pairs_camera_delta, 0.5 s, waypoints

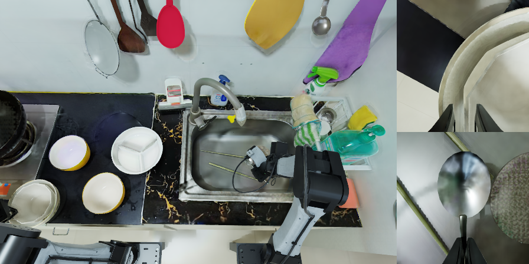R 255 162 971, -19 14 97, 79 -57 23, 6. L -606 264 704, -5 22 97, 83 -53 16, 19. Camera 1003, 1 -43 -90

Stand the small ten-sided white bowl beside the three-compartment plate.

R: position x=+1 y=-1 z=+0 rotation rx=-0.1 ry=-0.2 rz=-0.5 grip=-6 | L: position x=+2 y=+1 z=+5 rotation rx=-0.3 ry=+0.5 rz=+0.2 grip=-19
